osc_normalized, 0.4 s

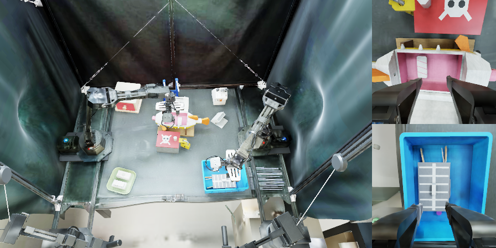R -240 -253 144, 0 17 -99, 100 2 0, 30. L 115 11 142, -1 -11 -99, 9 99 -11, 37. Camera -690 -14 1340, 53 -3 -85, -4 -100 1

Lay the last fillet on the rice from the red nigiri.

[0.000, 0.000, 0.000, 0.000, 0.000, 0.000, 0.02, 0.024, -0.153, -0.066, 0.000, 0.000, 0.000, -0.23]
